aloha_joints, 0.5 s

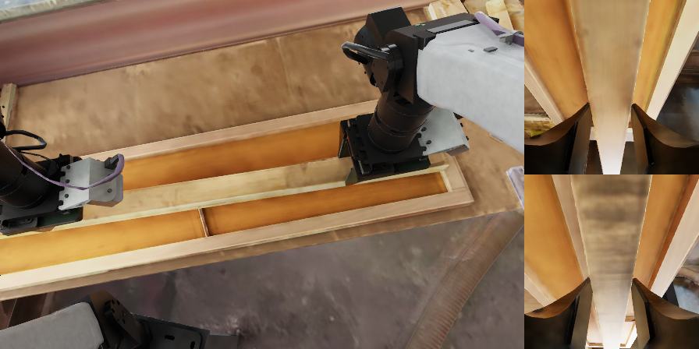R joints 25 110 77 -56 -2 95, 310 -43 55, 1 4 -100, -94 -34 -3, 40. L joints 38 76 48 -61 0 108, 150 392 85, 2 2 -100, -94 -35 -3, 40. Camera 56 -5 572, 39 17 -91, 20 -98 -10
[0.668, 1.318, 0.846, -1.066, -0.001, 1.886, 0.46, 0.431, 1.923, 1.351, -0.974, -0.031, 1.652, 0.46]

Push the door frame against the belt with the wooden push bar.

[0.668, 1.316, 0.809, -1.068, -0.065, 1.879, 0.00, 0.445, 1.934, 1.320, -0.968, -0.060, 1.661, 0.00]
